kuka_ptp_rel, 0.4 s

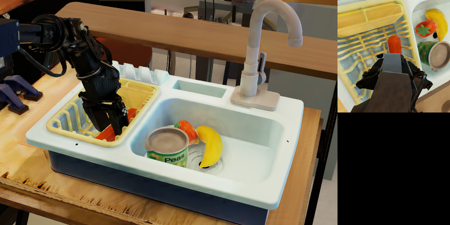R joints 10 12 10 -20 68 33, 342 4 71, 4 -31 -95, -28 -91 29, 37. Camera -172 -312 513, 76 31 -58, 38 -92 0

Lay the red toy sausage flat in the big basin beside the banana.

PTP_REL {A1 -0.31, A2 1.99, A3 -0.15, A4 -0.27, A5 -1.93, A6 0.39}
GRIP(36.4)
